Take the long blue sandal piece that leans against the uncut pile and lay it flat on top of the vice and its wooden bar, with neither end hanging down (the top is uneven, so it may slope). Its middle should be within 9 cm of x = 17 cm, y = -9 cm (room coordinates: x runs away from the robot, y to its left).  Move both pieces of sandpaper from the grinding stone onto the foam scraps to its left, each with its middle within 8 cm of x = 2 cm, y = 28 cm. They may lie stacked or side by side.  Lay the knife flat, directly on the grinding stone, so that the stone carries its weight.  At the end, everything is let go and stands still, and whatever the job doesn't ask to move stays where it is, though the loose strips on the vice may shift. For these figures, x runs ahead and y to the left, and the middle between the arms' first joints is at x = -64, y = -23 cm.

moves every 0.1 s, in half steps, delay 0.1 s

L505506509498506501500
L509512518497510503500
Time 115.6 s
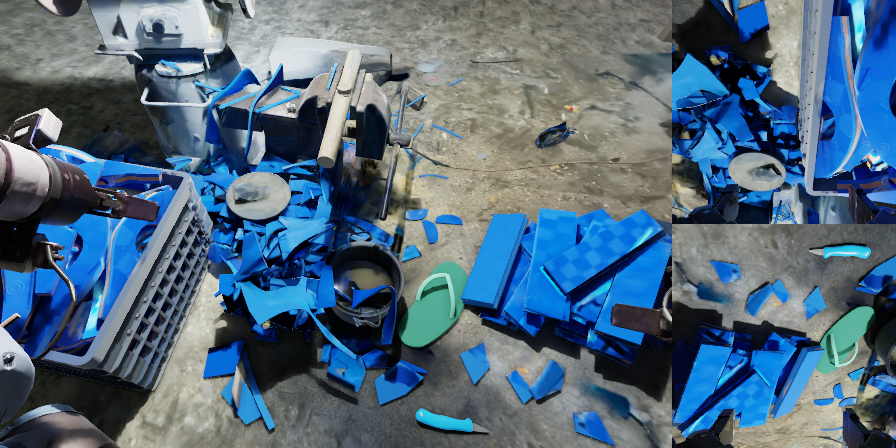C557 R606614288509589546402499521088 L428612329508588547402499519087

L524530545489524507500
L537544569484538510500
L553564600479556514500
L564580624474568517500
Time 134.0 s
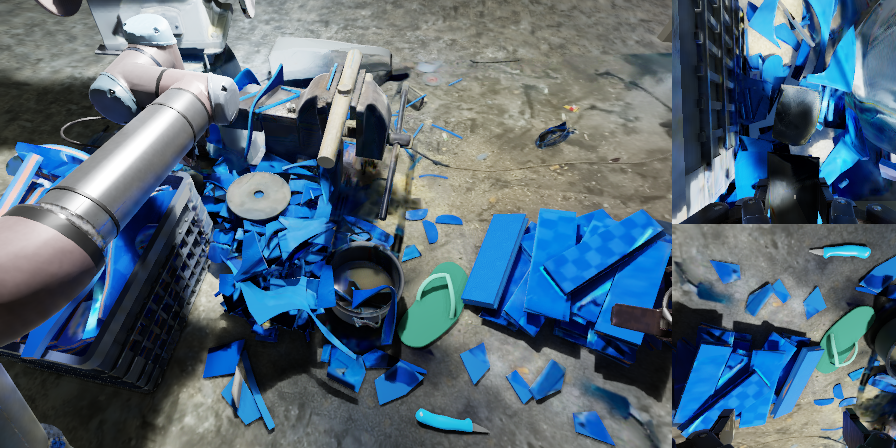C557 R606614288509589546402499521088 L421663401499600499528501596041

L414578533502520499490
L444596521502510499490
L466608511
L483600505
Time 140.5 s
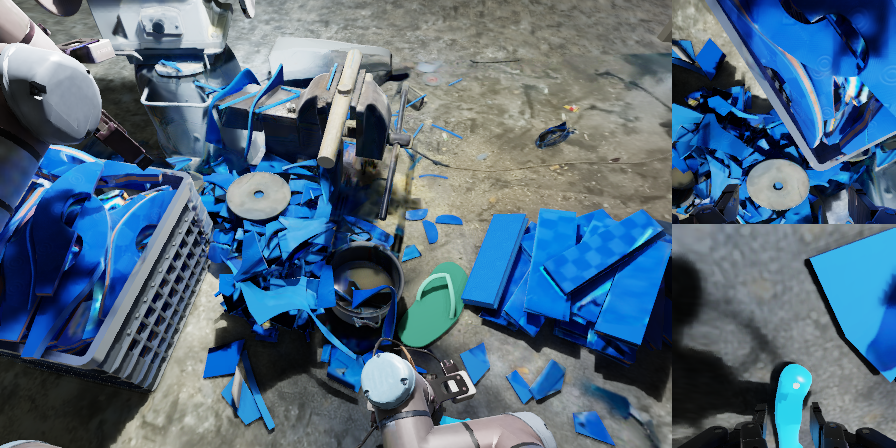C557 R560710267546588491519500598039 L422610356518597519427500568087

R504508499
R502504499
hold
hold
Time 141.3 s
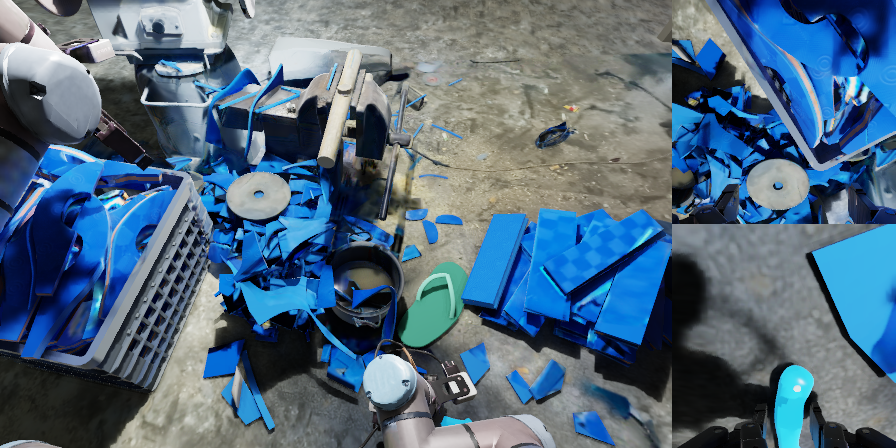C557 R561711267546588491519500598039 L422610356518597519427500568087

hold
R500500500500500500472
R500500500500500500476
R500500500500500500476
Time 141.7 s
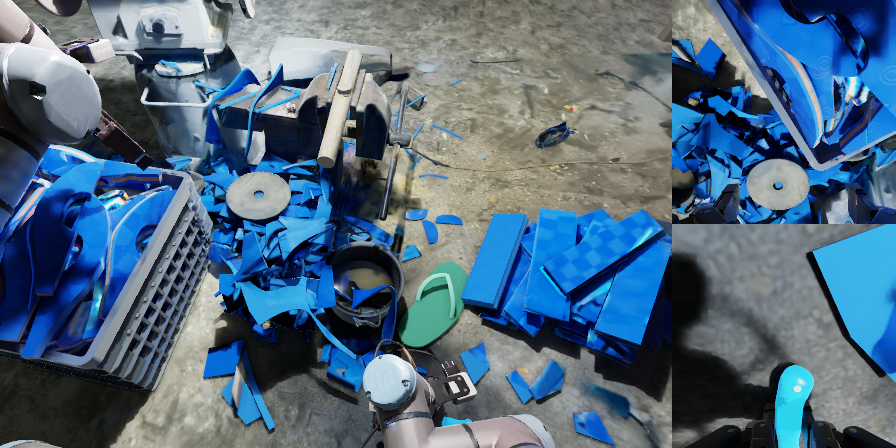C557 R561712267546588491519500598024 L422610356518597519427500568087

R500500500500500500476
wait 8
R500488500
R500476500
R499444502
R499414502
R491386513500492500490
R483366521500486500490
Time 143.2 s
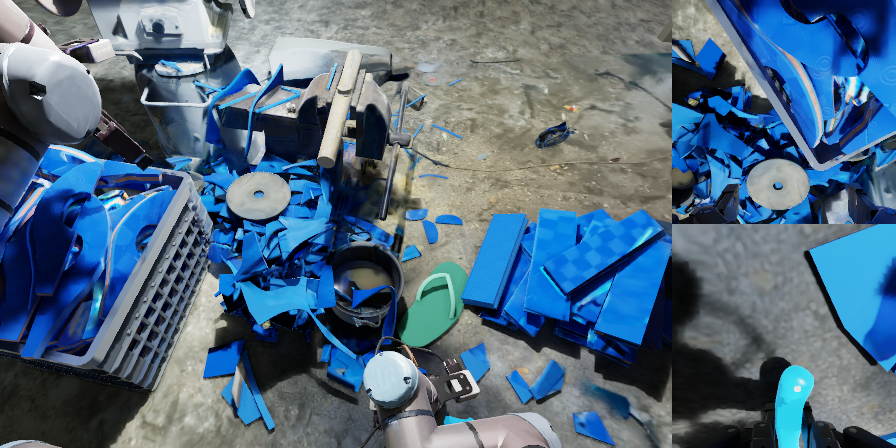C557 R561706267546588491519500598024 L422610356518597519427500568087

R463364549501466502490
R445368573501448502490
R423378599502428501490
R408388620503414503490
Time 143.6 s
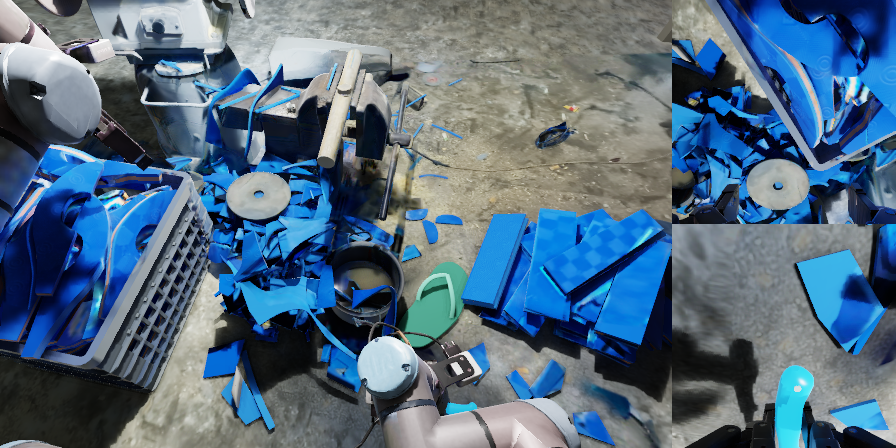C557 R557691272546589496507500600024 L422610356518597519427500568087

R397394633503406503490
R390398641503402503490
R385402644503398503490
R384402647502398501490
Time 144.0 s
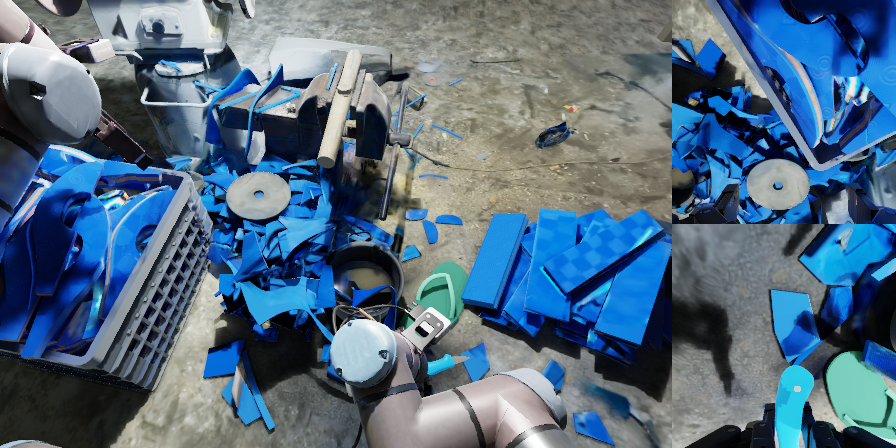C557 R545678288543589514469499595024 L422610356518597519427500568087

R380406648502398501490
R377410646502398501490
R371418646503400503490
R365426646503400503490
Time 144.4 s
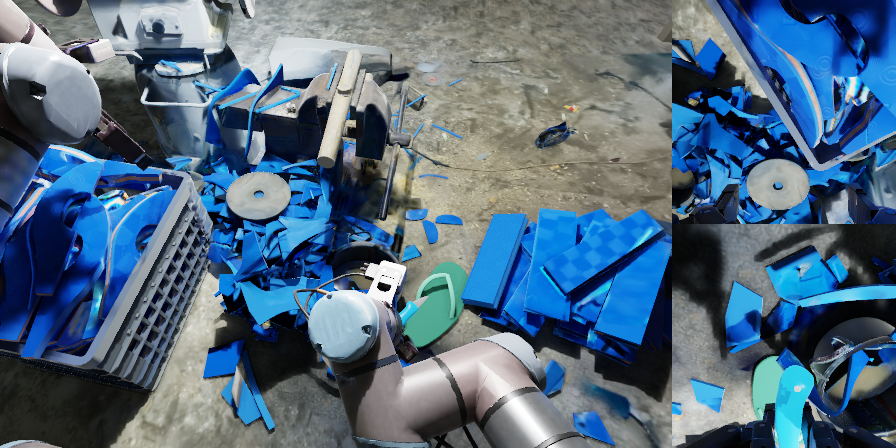C557 R533668303533590529437498577024 L422610356518597519427500568087

R357440646503404503490
R350450645503406503490
R340464646502408501490
R333474644502412501490
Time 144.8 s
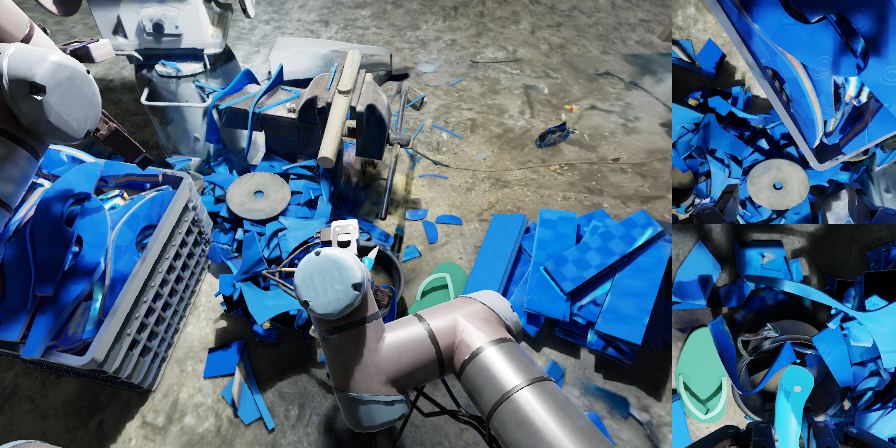C557 R514659323515590541409496541024 L422610356518597519427500568087

R325484644502414501490
R321492643503416503490
R318498641501416504490
R316502642501418504490
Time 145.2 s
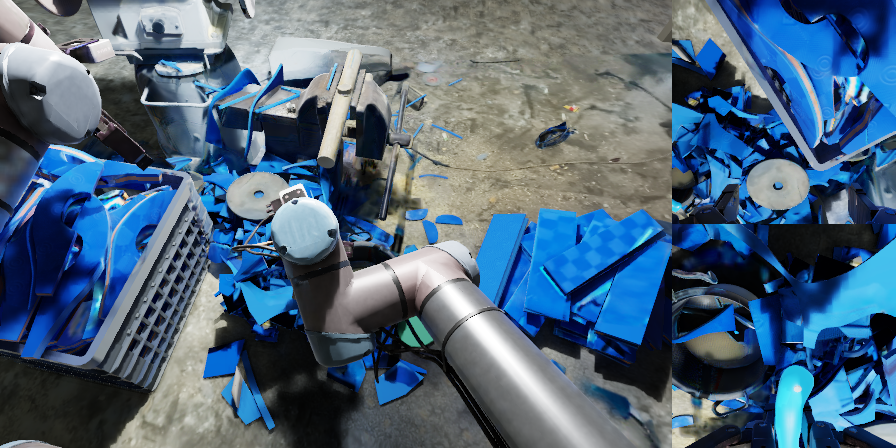C557 R494656340498590544400495506024 L422610356518597519427500568087

R328508639501424504490
R338514638501430502490
R366526633502442501490
R390534631502454501490
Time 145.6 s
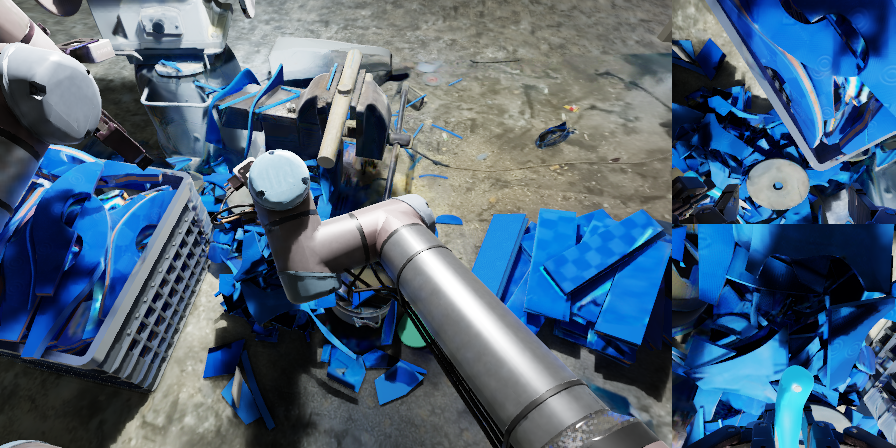C557 R473657357483589542404494474024 L422610356518597519427500568087

R424548626502468501490
R448556623500480500490
R469562608500490500490
R483564591
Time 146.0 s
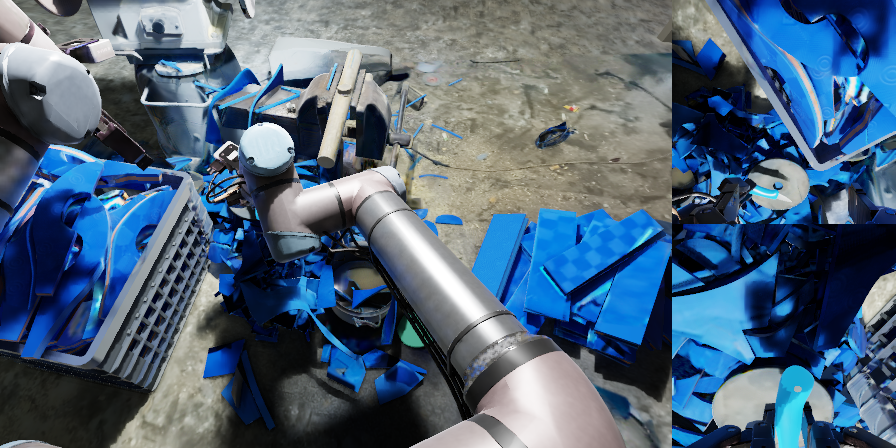C557 R462661371476589539409494460024 L422610356518597519427500568087

R490560563
R494554541
R496542524
R499532511
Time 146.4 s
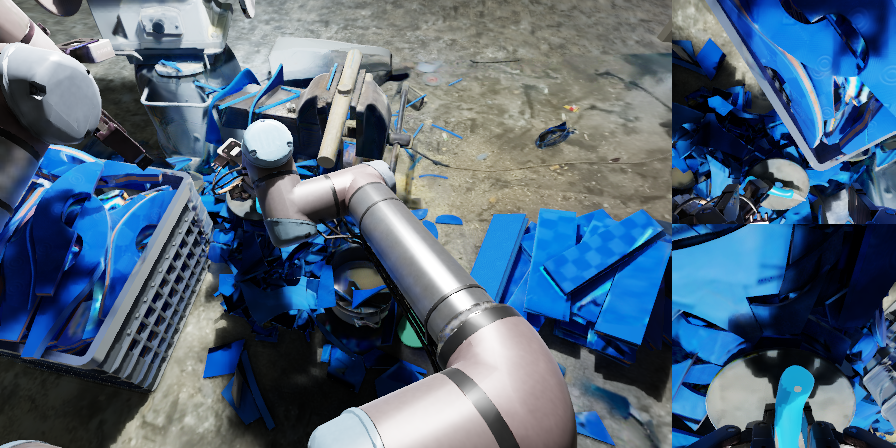C557 R460669381476589539410494458024 L422610356518597519427500568087

R500522506
R501514504
R501510502
R502508499
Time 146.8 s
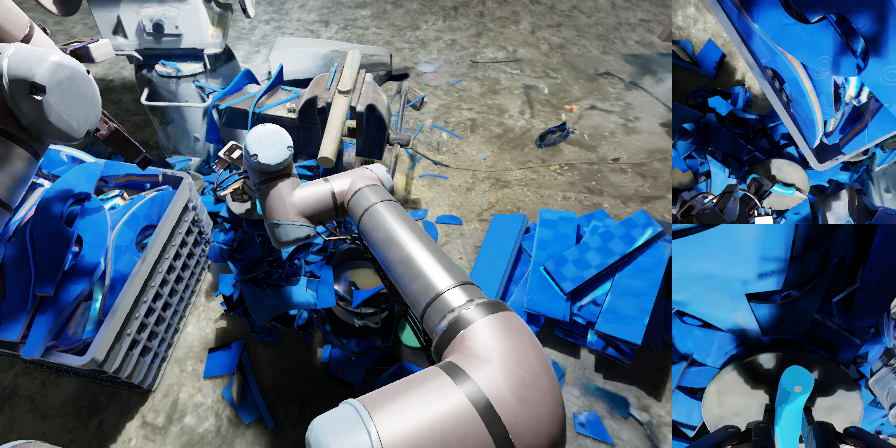C557 R460671382476589539410494458024 L422610356518597519427500568087

R502506499
R502504499
hold
hold
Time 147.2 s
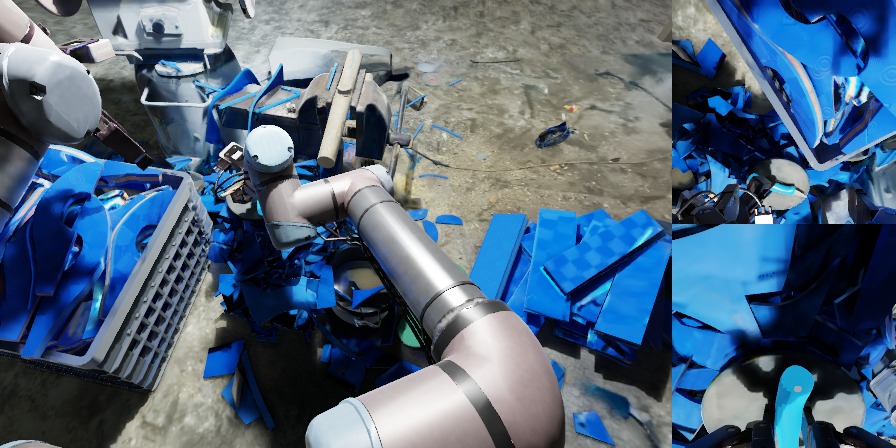C557 R460672382476589539410494458024 L422610356518597519427500568087

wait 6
R500498500
R500496500500500500516
R499494498500500500516
R507468486500500500522
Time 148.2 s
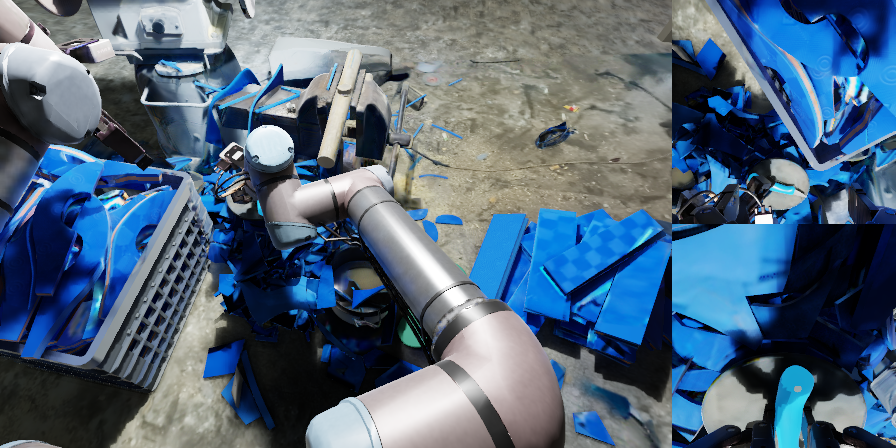C557 R460672382476589539410494458024 L422610356518597519427500568087

R514442474500500500522
R518416429503502497522
R523402391507504494507
R538402355508510490507
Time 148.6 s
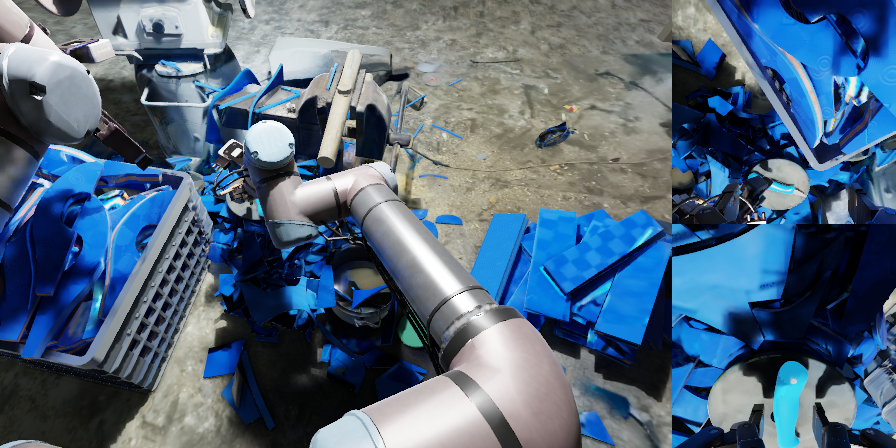C557 R461667379476589539409494458044 L422610356518597519427500568087

R549408334508514490505
R583422331504524491514
R613436333502530493514
R639448339499536496522
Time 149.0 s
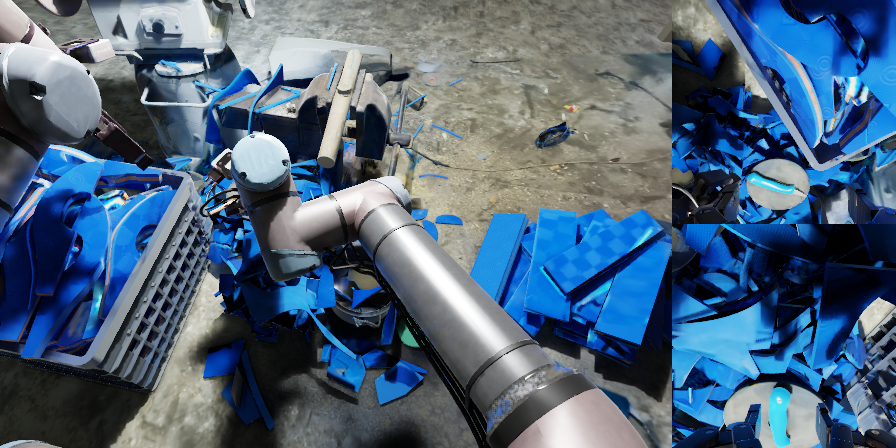C557 R466657363481589542408498462048 L422610356518597519427500568087

R657456344499540498520
R671466357498544499523
R678474368496544499519
R686486389494546500518
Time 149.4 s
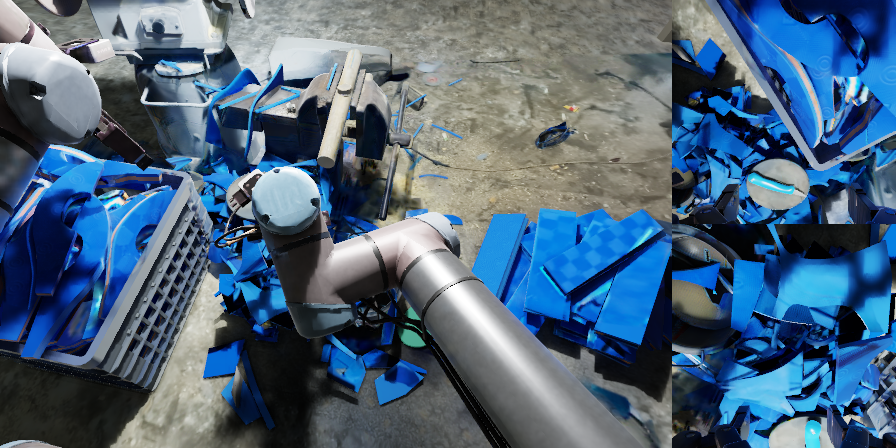C557 R485650342490589544402500479068 L422610356518597519427500568087

R690494406494546500514
R697504431494546500512
R702514450492546500508
R710524473492546502505
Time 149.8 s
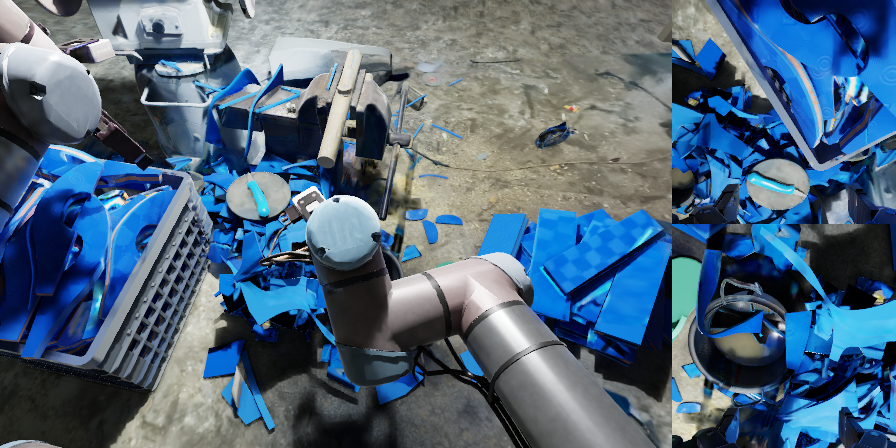C557 R508649330499590543400500497083 L422610356518597519427500568087

R715534491490546503500
R719540506490546503500
R721544516490546503500
R723546521490546503500
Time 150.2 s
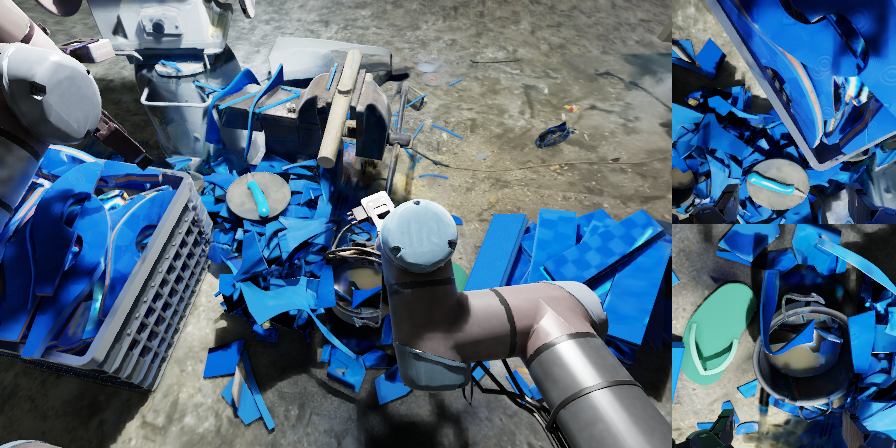C557 R534652329506592539401499517088 L422610356518597519427500568087

R722548524490546503500
R712556526490542503500
R702564529490540503500
R685574534492534502500
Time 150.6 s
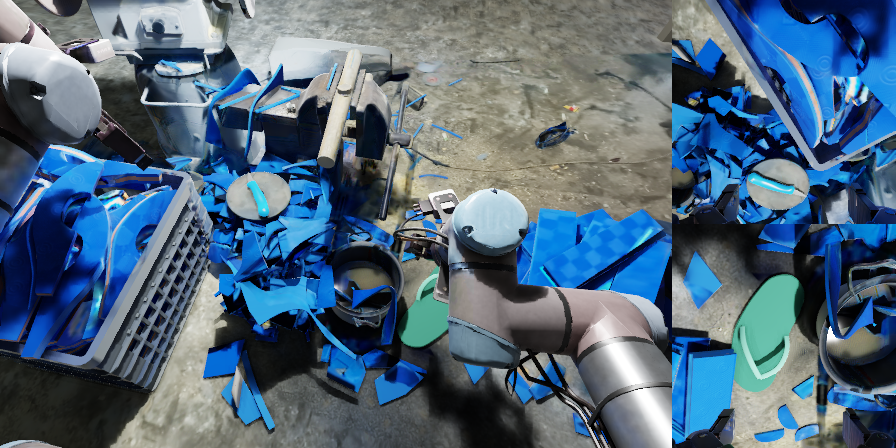C557 R560658332512594533406499535088 L422610356518597519427500568087

R671582535494528502500
R651594540494522502500
R634604543496516501500
R616616546498510501500
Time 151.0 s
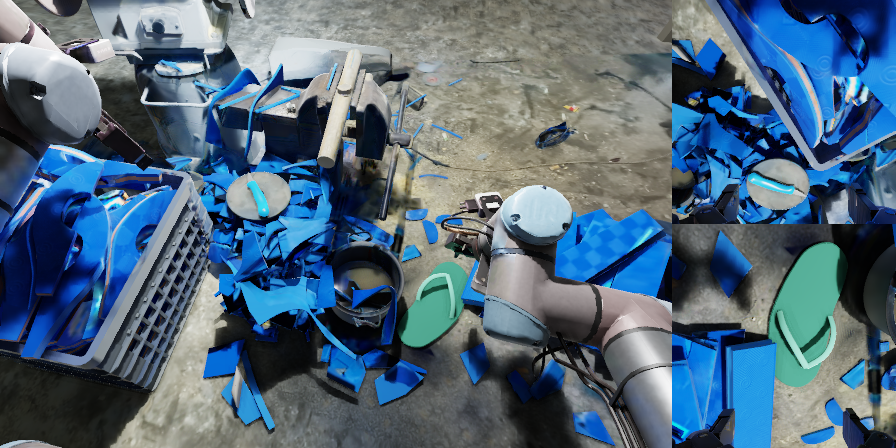C557 R581667336515595529412500547088 L422610356518597519427500568087

R602624548498506501500
R587622547
R578616543
R559594536
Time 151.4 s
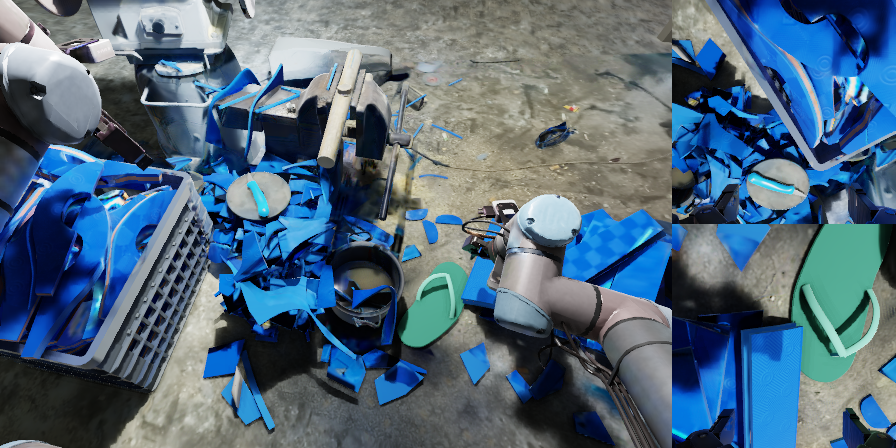C557 R593680342516595528413500549088 L422610356518597519427500568087

R546574527
R529548517
R518528512
R510514506
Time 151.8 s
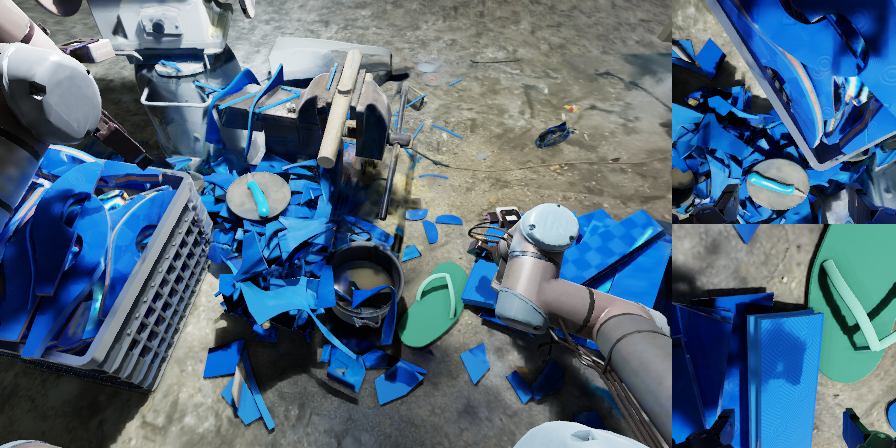C557 R600691346516595527413500550088 L422610356518597519427500568087

R505506505
R503502503
hold
hold
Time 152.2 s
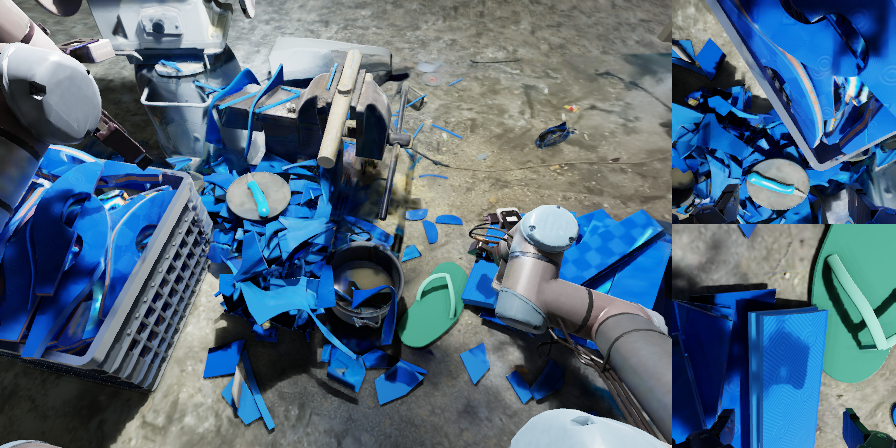C557 R601692346516595527413500550088 L422610356518597519427500568087

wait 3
R500504500
R502508499
R503522503
R505534505
R508550508
R511560510
R511566511
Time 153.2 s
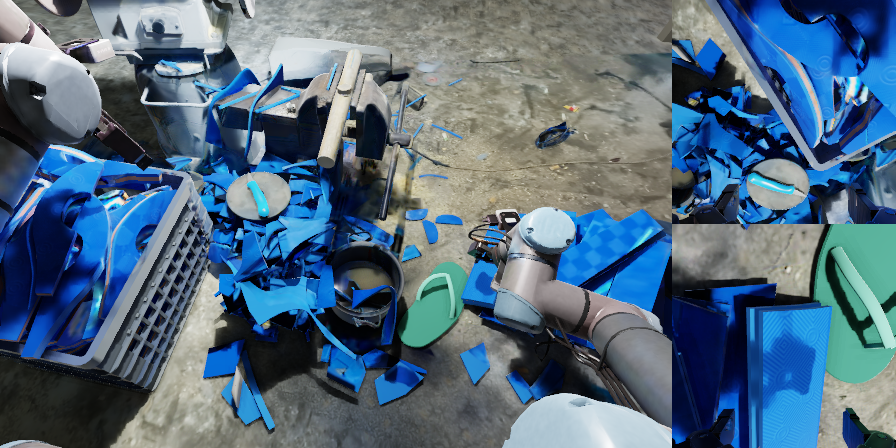C557 R602696347516595527413500550088 L422610356518597519427500568087

R511570511
R507552511505502509500
R502534508508502516500
R496506507515502525494
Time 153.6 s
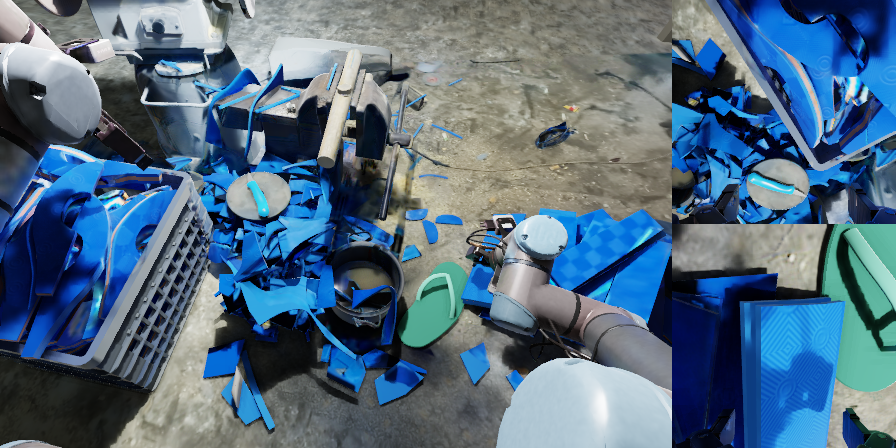C557 R603703349515595528413499550088 L422610356518597519427500568087

R489484505519502532494
R483466507522502536486
R481452507522502538486
R479448508522502536481
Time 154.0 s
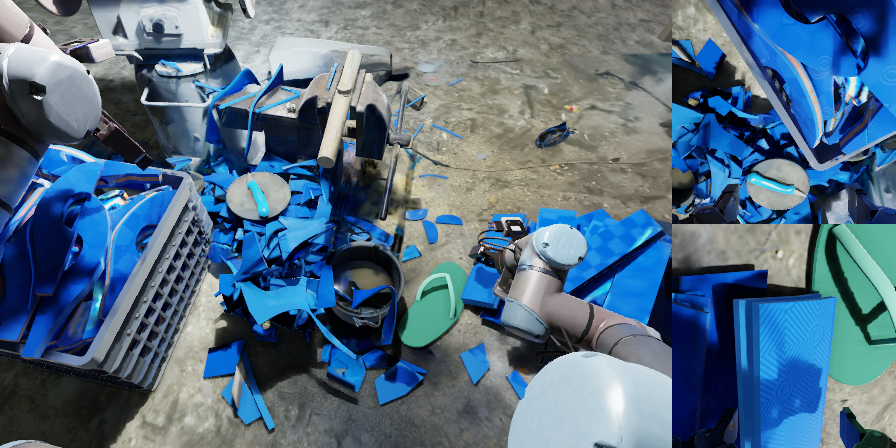C557 R602702350504594535415485550083 L422610356518597519427500568087

R477448508519500532483
R475456509515500527478
R475462509511500520481
R481480505507500513476
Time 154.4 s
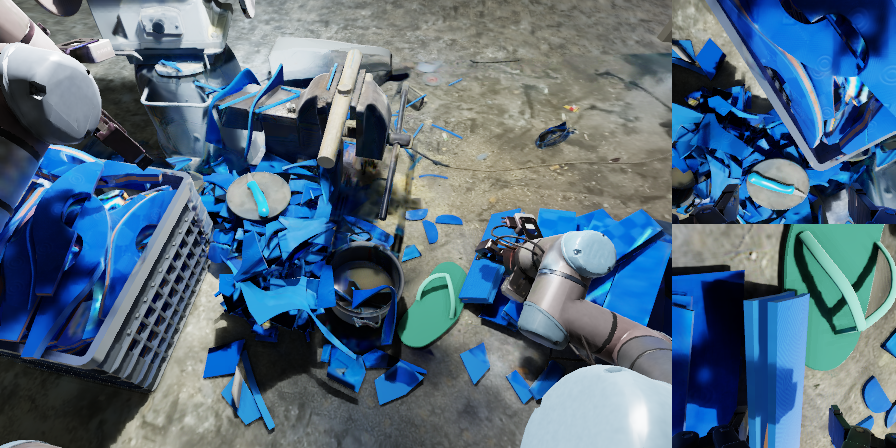C557 R600697351492591542418471549068 L422610356518597519427500568087

R488496501504500507479
R494506500501500504475
R497512497501500502479
R499512496501500502460
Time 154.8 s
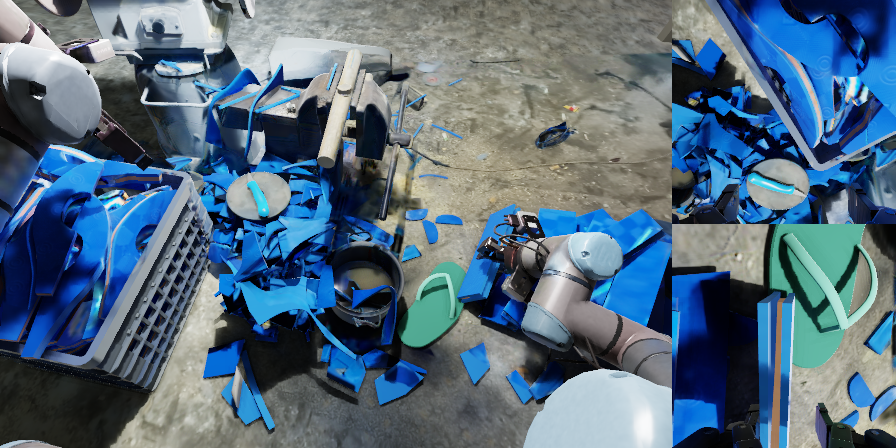C557 R598695352488589544419465548046 L422610356518597519427500568087

R499510496501500502460
R499506496501500502463
R499504498500500500466
R498504499498500501476
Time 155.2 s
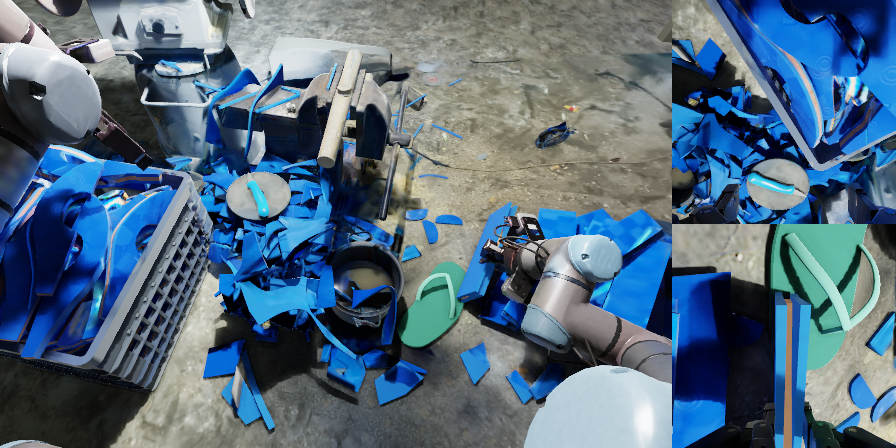C557 R598696352487588545420464547023 L422610356518597519427500568087

R498502499498500501479
R498502499498500501479
R498502499498500501479
hold
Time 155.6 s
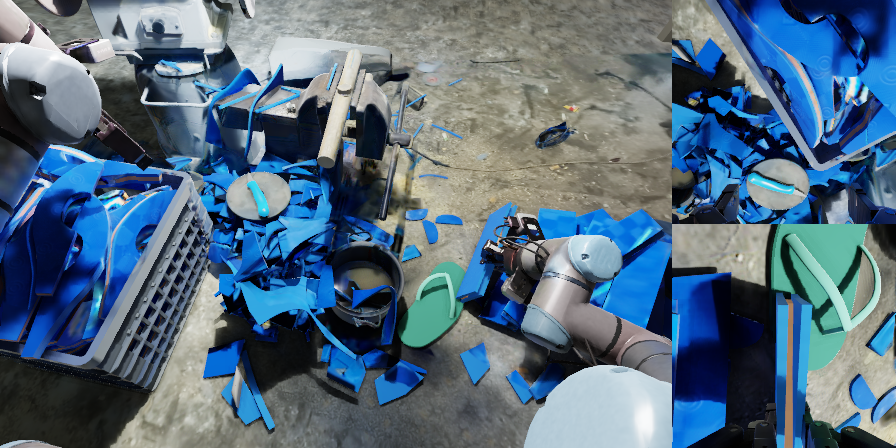C557 R598696352487589544420464548021 L422610356518597519427500568087

hold
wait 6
R500490500
R500482500
R500454500
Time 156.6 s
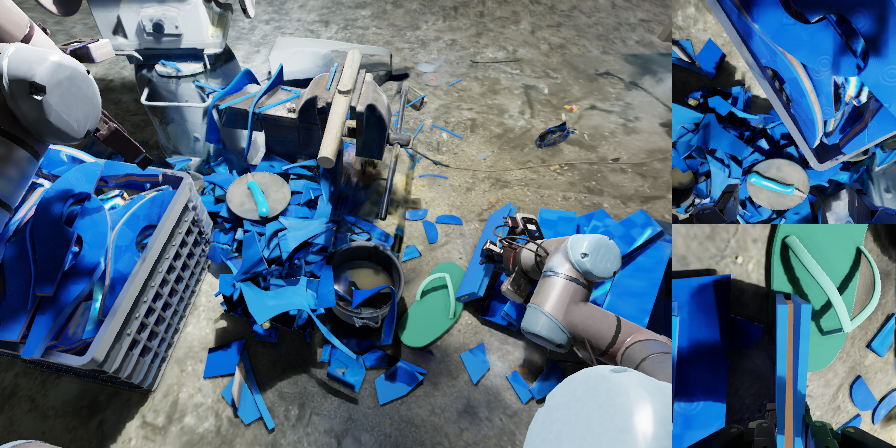C557 R598696352487589544420465548021 L422610356518597519427500568087

R501428502
R501394504
R499370504504500501490
R490350511506500507490
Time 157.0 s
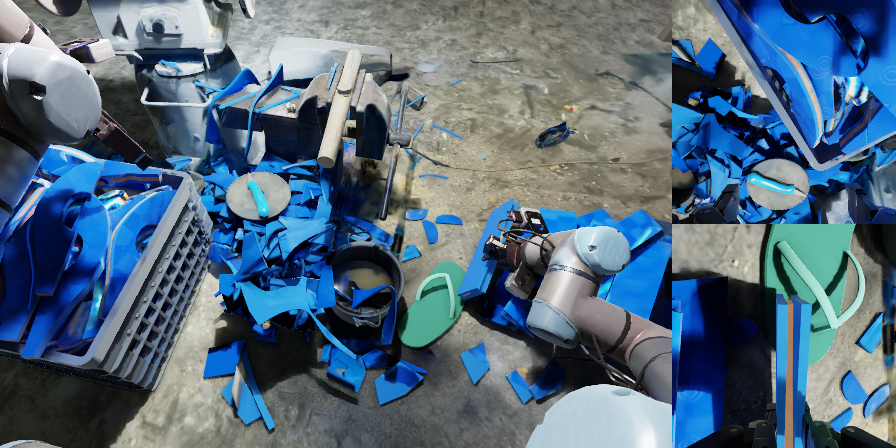C557 R597689352487589543420464548021 L422610356518597519427500568087

R480340518510500514490
R462330529515500527490
R446326539520500536490
R427322552528500551490
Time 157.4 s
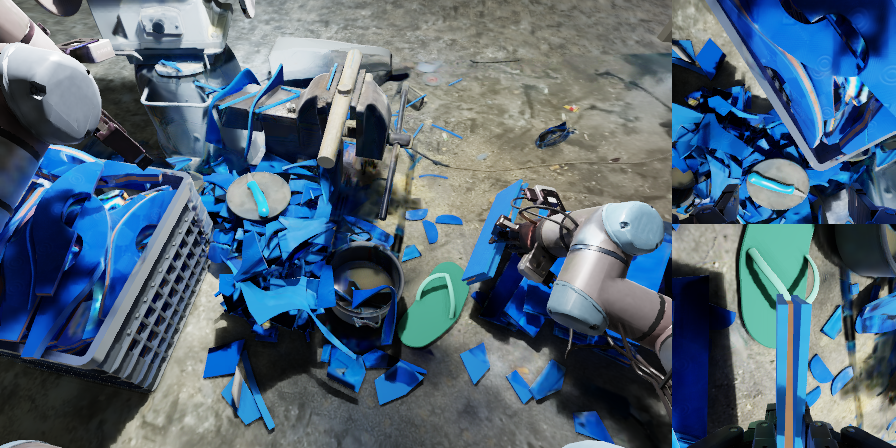C557 R596674353483588545421460547021 L422610356518597519427500568087

R411318563532500560490
R401314572536500567490
R394312576538498573490
R392310578540498574490
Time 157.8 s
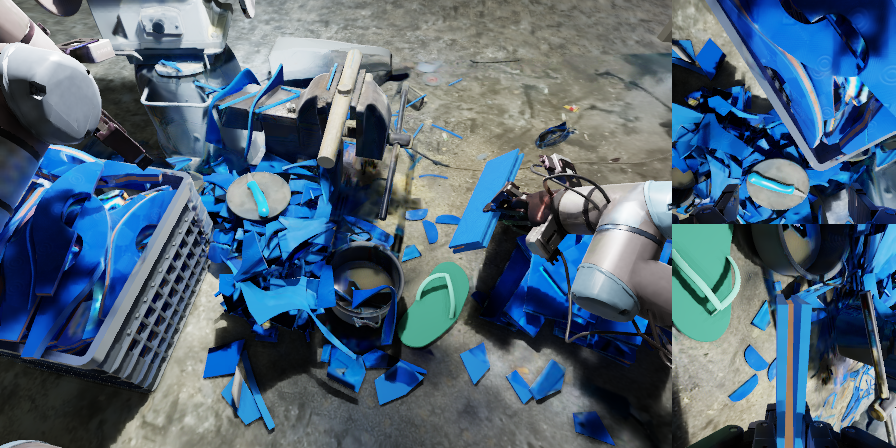C557 R585651361462574556435436541021 L422610356518597519427500568087

R391310579541498576490
R390318577538498575490
R386326576537496571490
R383344573534492565490
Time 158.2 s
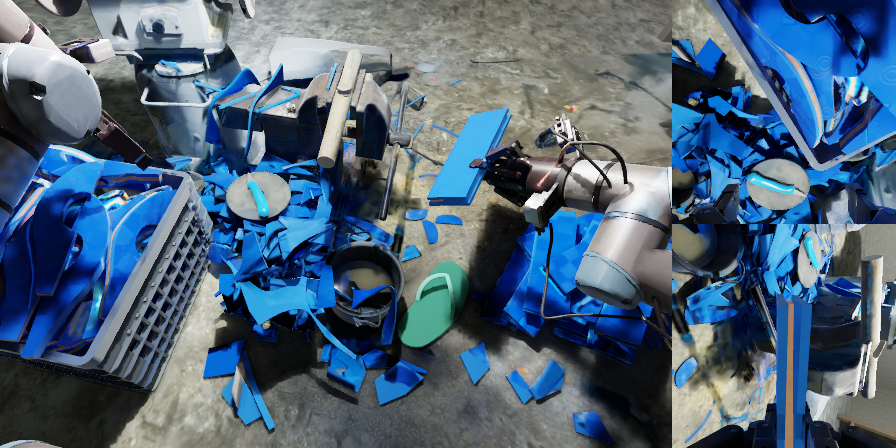C557 R571629371443548566459413528021 L422610356518597519427500568087

R378360570530490560490
R375384566526486551490
R370404565522484544490
R366432563517482533490
